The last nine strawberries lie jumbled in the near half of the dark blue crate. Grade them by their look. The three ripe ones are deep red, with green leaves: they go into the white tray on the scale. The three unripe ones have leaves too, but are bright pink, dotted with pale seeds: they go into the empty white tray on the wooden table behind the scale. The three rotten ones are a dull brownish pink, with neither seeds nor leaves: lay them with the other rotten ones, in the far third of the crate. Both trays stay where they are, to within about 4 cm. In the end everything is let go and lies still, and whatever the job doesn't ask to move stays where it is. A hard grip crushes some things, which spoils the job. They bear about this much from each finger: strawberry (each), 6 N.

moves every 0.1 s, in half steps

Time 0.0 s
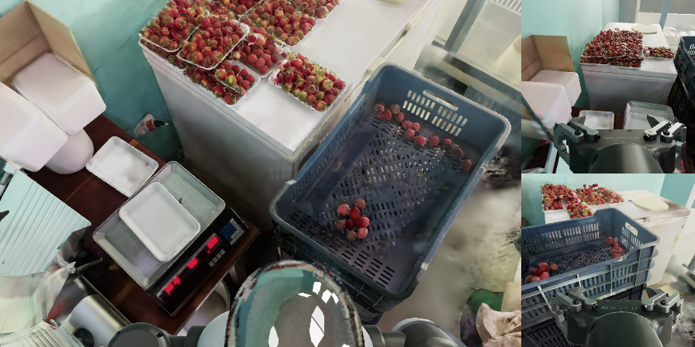C564 R647730336461557573588499548103e627704210 L358694335540559571587500451102e374678210

R480496518496494496460 L525510508500504500460
R460490539493488491460 L551522517500508500460
R447486552491484487460 L566528520500512500460
R447486550491484487470e535444535 L567528518500512500470
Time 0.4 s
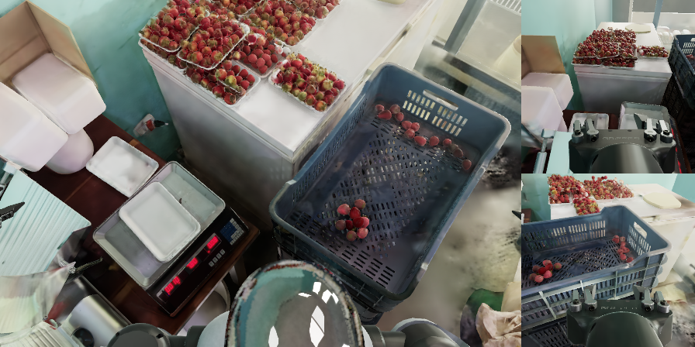C564 R640728343460562567584497554058e631700216 L367698338543558569585500447058e374680210

R448486548489486487482e535438539 L566526520500512500482
R448490546489484487491 L568528520500512500491
R448490548491484487500 L568528520500512500500
R449492550489484489500 L568528520498512500500
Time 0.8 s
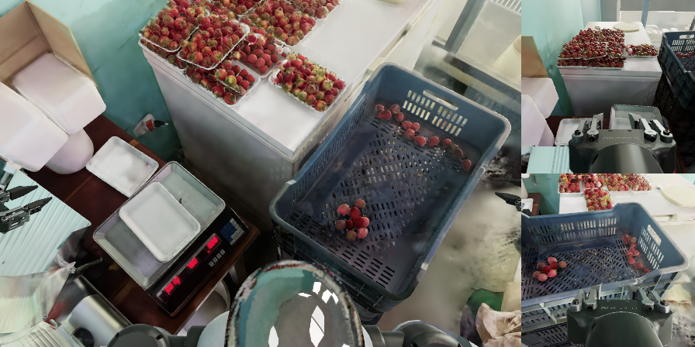C564 R630726352459570558578494563045e638691225 L379703342548559565580500441045e374682212

R447496550489484489500 L570526520500514500500
R447500550489484487500e526462569 L569526518500512500500
R450508548489484487500e522464570 L567526518500512500500
R448516548489482487500 L569526518500512500500
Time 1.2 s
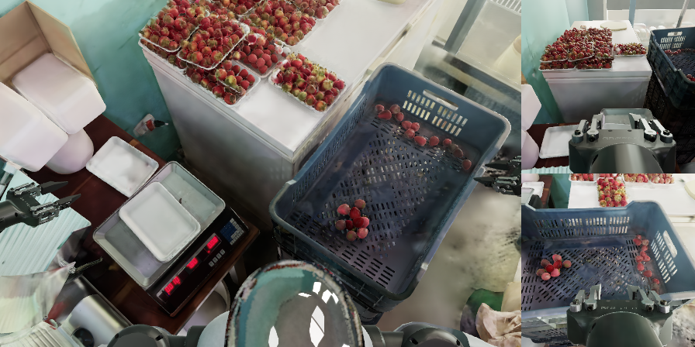C564 R620727362459578547569493572045e643685240 L392709346553559561575500434045e372683215

R454524546489482487500 L568528520500512500500
R454526544487482485500 L569528518500512500500
R456534542487482485500 L569526518500512500500
R456540540487482487500 L567526518500512500500
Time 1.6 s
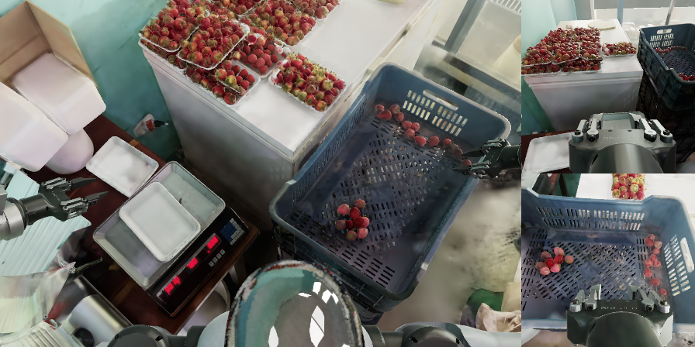C564 R612732370462585537560492579045e645681255 L403713350557559558571500430045e370683218

R463550535487482487500 L567526518500512500500
R463552533487482487500 L567526518498512500500
R465554531487484489500 L569526516500512500500
R465554533487484489500 L569526516500512500500
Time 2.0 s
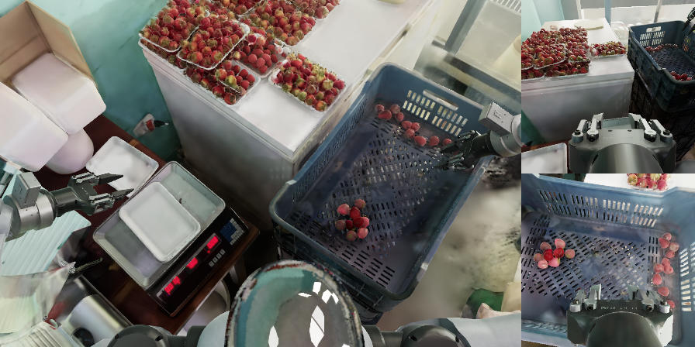C564 R604743377467591524548495587045e643679273 L417719355561559552565500424045e367683226

R467556531487484487500 L569526514498512500500e484508541
R465554531489484487500 L569524514498514500500e484508545
R465554531489484487500 L567522512500512500500
R467556531487484487500e468476584 L567520510500512500500
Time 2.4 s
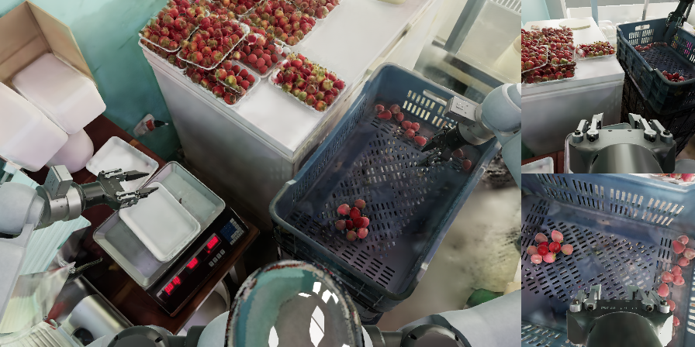C564 R598752383473595515539497592045e640678287 L429724358565559548559500419045e364683233

R472548526489486489500e467474575 L572518508500514500500
R484536525491488489500 L572518508500512500500
R488526519495492493500 L572518504498510502500
R489522515495494493500 L572516502498512504500
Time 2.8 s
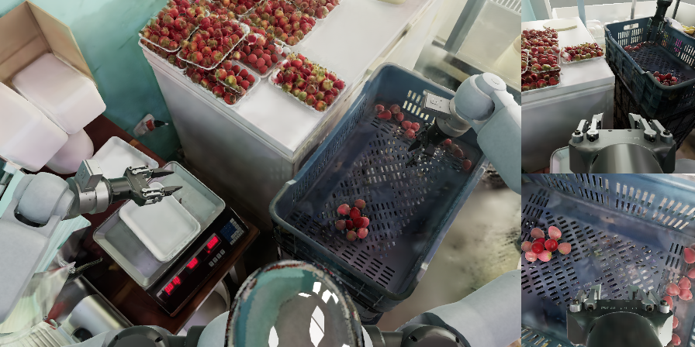C564 R593760388479598506530501595045e634674300 L444727360568560542552500414045e361682245

R495514508e488482521 L572514500495510506500
R498506502e493478509 L572514500493508505500
R506500501 L575512497493508507500
L573510496493506509500
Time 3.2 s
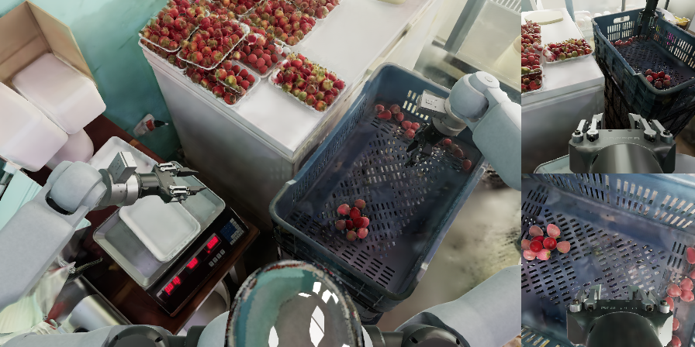C564 R593762388480598504529502596045e632672302 L458730361567565535548498412045e360681258

L573504496495506510500
L573500494495506510500
Re496480502 L571500492495506510500
Re496476502 L571502490493506511500
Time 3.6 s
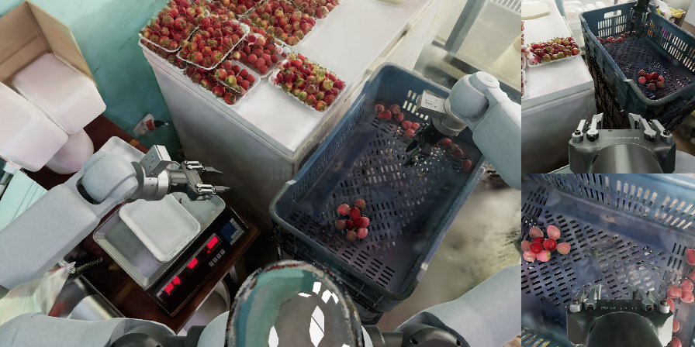C564 R592762388480598504529502596045e632671302 L473730360565570530545497411045e362676273

R504498500 L569502490493506513500e528396587
L567500488495506516500e537402582
L565500488493504511500
L567500488493506511500
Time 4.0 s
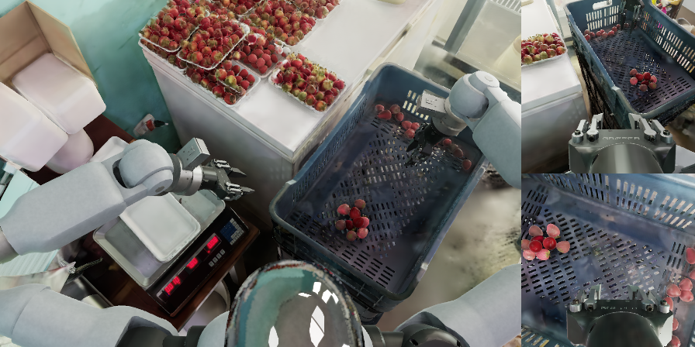C564 R592762388480598504529502596045e632669302 L487730358560577524542496409045e369658289

Re496478502 L565500490495506512500e560418572
Re494476501 L565500494495506512500e568414566
L563504494495504512500
L563506496493504511500
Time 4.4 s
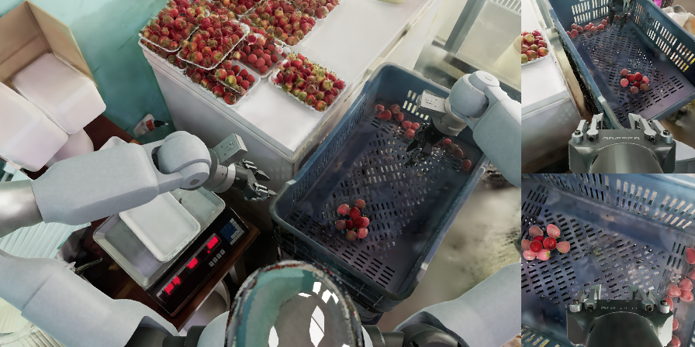C564 R592762388480598504529502596045e631667303 L501730355554582518539494408045e383643304

L565510492493506509500e590428554
L565514496495504510500e598426547
Re496480502 L558522497495500508500
Re494478501 L559526495495500506500
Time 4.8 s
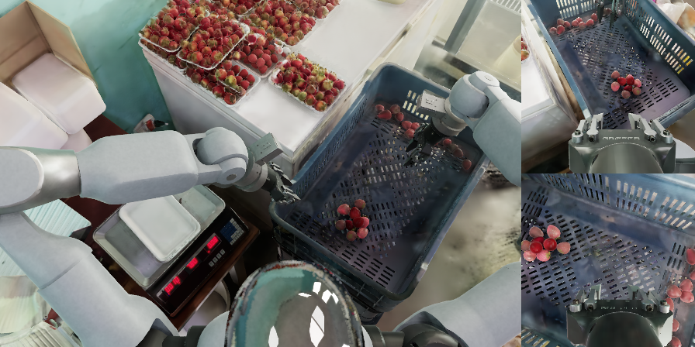C564 R592762388479598504529502596045e631666303 L513733354550585513537493407045e399632313

L557532493496500504500e589462534
L559534493496500504500e596458529
L549542496495498506500
L547546496496498504500
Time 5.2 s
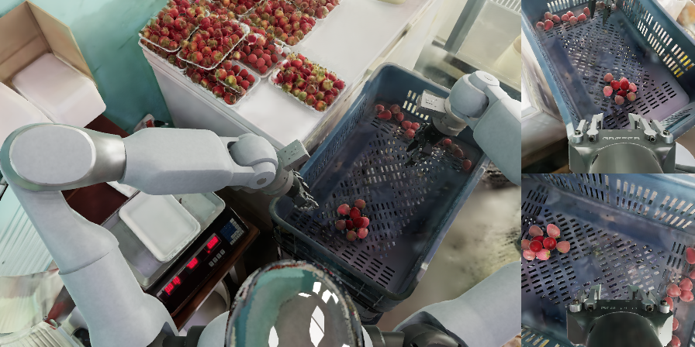C564 R593762388480598504529502596045e631665303 L526742351548587510538490408045e418627321

L547550492496498504500e573502533
Re494482501 L547550494496498504500e576506531
Re494480501 L542554498496500504500
L538556499496498504500
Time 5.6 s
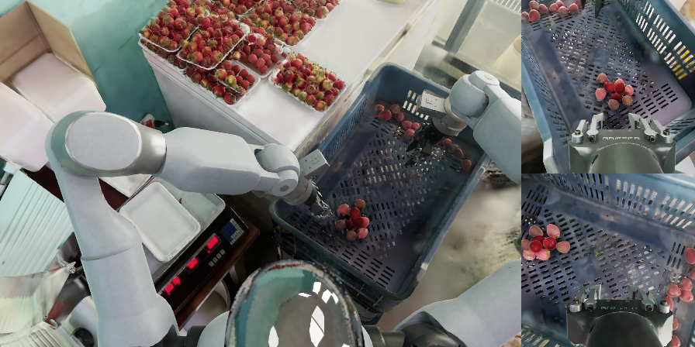C564 R592761388480598504529502596045e630663304 L535752350545589507539488409045e431630328

L524534502
L520528502498500502500
L522532504e516538527
L522536500496500502500e513544529
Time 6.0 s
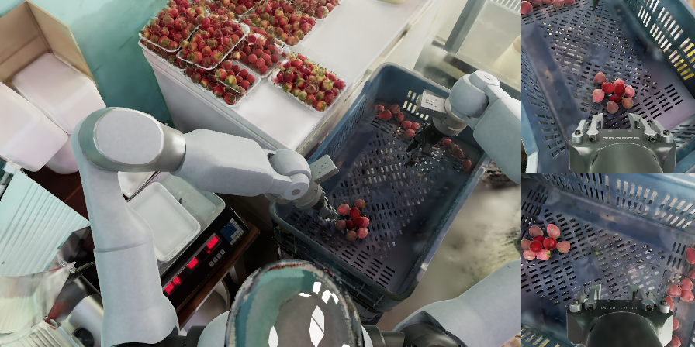C564 R593762388480598504529502596045e630662304 L540759350544590506539486409045e437635333

L514522499
Re494484501 L514516503
Re494482501 L512518503
L510518501
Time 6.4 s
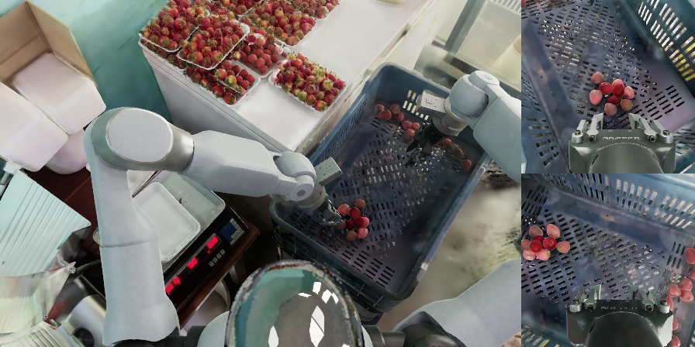C564 R592762388480598504529502596045e629660304 L542763349544590504539485409045e439639335

L506516503500498502500e497528514
L504512502e493528513
L506508501
L506508505
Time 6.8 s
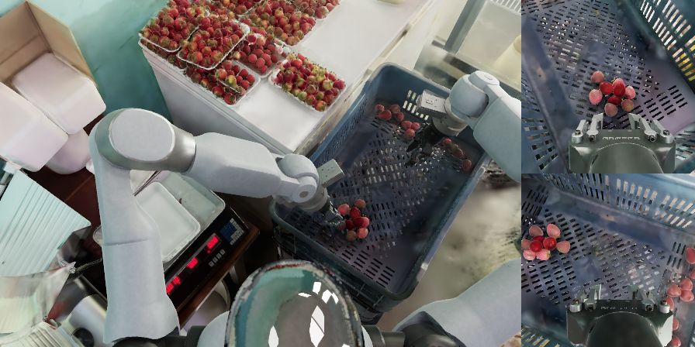C564 R593762388480598504529502596045e629660304 L543765350543590505540486409045e439643337

L506510503
L506512503498500500500
Re496486502 L502508502
Re496486502 L500504502
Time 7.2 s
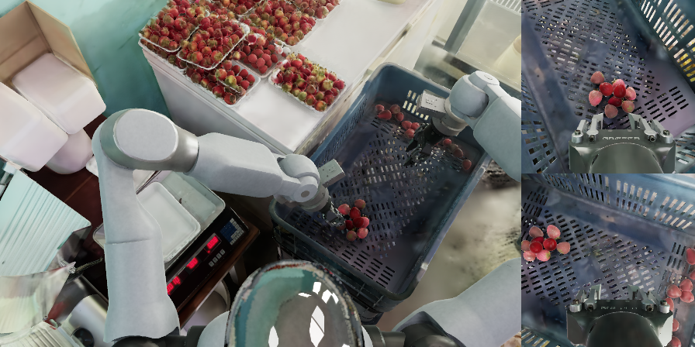C564 R592762388480598504529502596045e629659304 L544767350543590504540485410045e439645338

Le496510504
Le496510504
hold
hold
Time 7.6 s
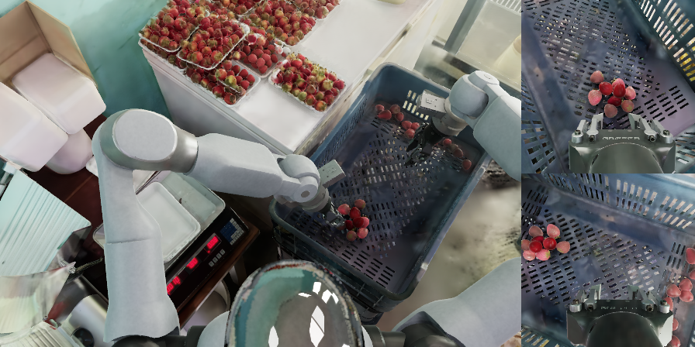C564 R592762388480598504529502596045e628659304 L544767350543590504540485410045e439646338

hold
hold
hold
hold
L503508512506512503500
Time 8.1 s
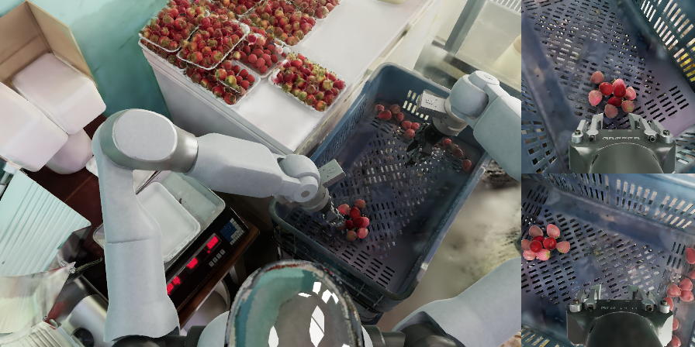C564 R592762388480598504529502596045e628659304 L544767350543590504538486409045e440646338

L508516525512526505500
L509522531513530507500
L509522533513528507500
L509522533511528507500
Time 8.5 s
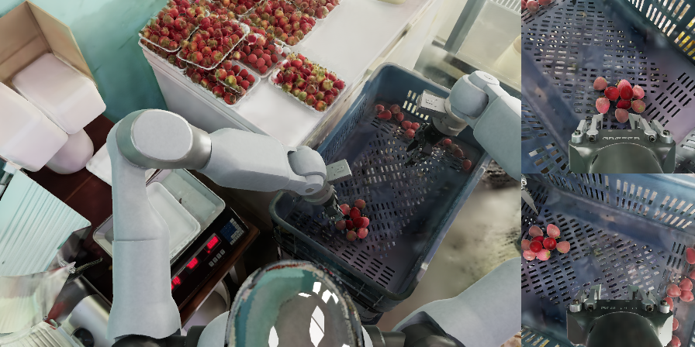C564 R592762388480598504529502596045e628658304 L546770355540591504520495402045e445647339

L509522533511530507500
L509524531513528507500
L510524527514528505500e523522508
L513530515506516503500e513538513
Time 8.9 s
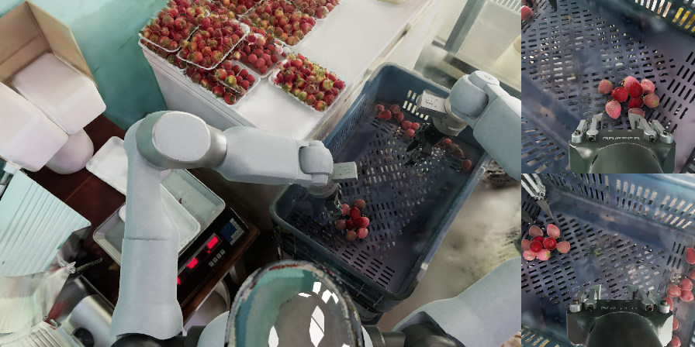C564 R592762388480598504529502596045e628658304 L548776362537593504497506400045e452649340

L513534509
L512522503
L508520501
L508520503e499528508
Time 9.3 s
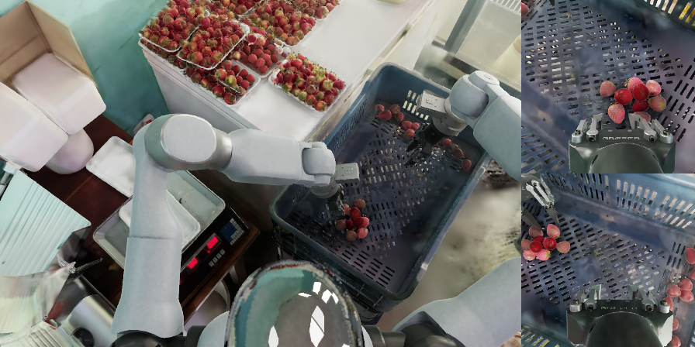C564 R592762388480598504529502596045e628658304 L550780363537593504497505400045e453655342

L506522499e499532510
L508514499
L504508500
L504508500500500500495
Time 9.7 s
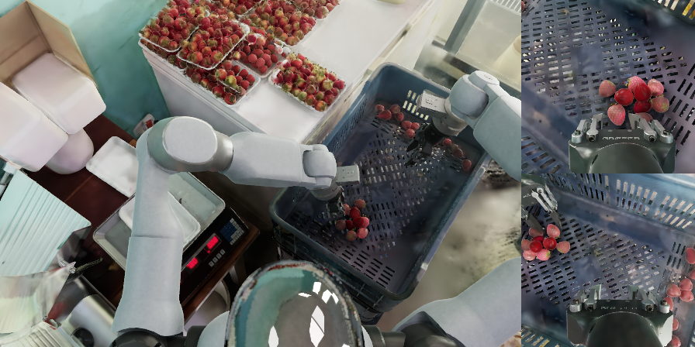C564 R592762388480598504529502596045e628658304 L551783363537593504497505400044e453659343

L504510498500500500495
L506512499500500500495
L504512498500500500495e497520506
L504510500500500500495e497520506
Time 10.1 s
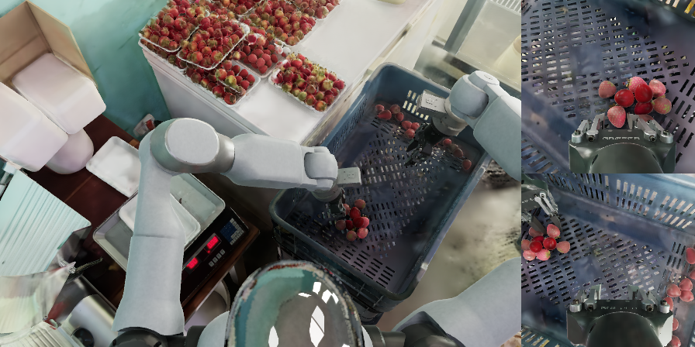C564 R592762388480598504529502596045e628658304 L552785363537593504497505400038e454661343

L502506498500500500495
L502502500500500500495
L500500498500500500495
hold
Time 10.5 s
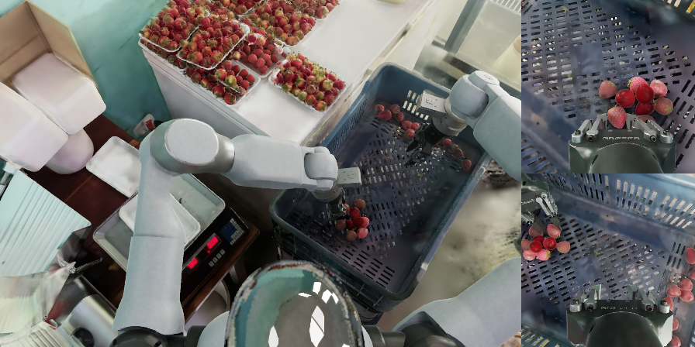C564 R592762388480598504529502596045e628658304 L552785363537593504498506400032e454662344

hold
hold
hold
hold
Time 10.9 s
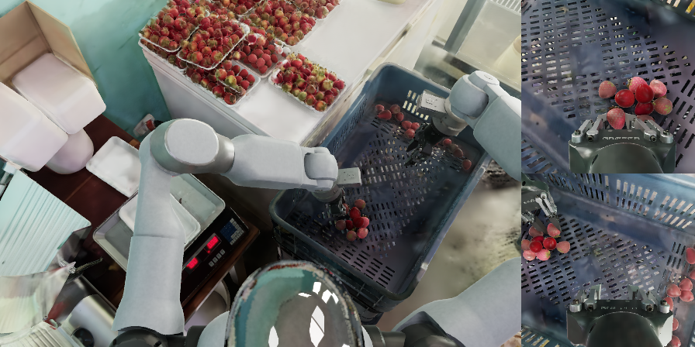C564 R592762388480598504529502596045e628658304 L552785363537593504497506400031e454662344

hold
L500500500500500500505
L500500500500500500505
L500500500500500500496
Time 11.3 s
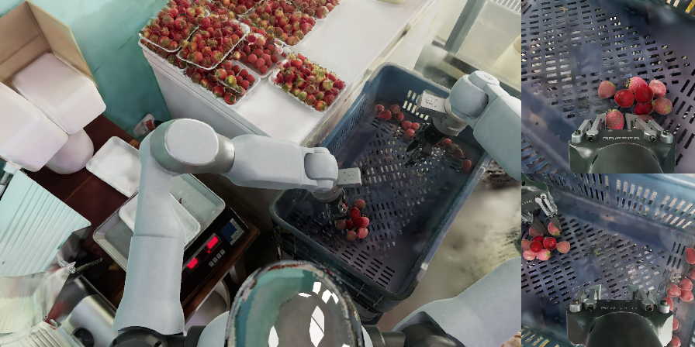C564 R592762388480598504529502596045e628658304 L552785363537593504497506400034e454662344

L500500500500500500494
L500500500500500500495
hold
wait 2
L500500500500500500505
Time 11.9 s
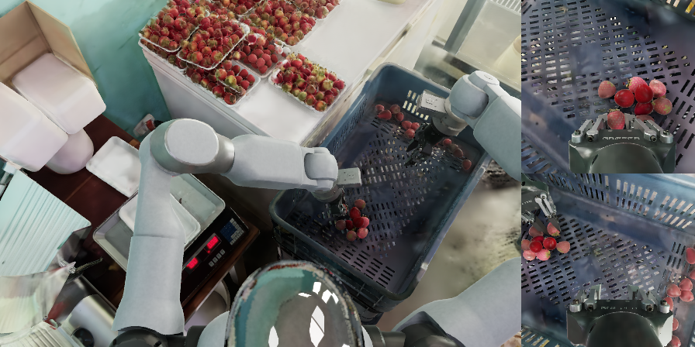C564 R592762388480598504529502596045e628658304 L552785363537593504497506400030e454662344

L500500500500500500505
L500500500500500500496
L500500500500500500494
L500500500500500500495
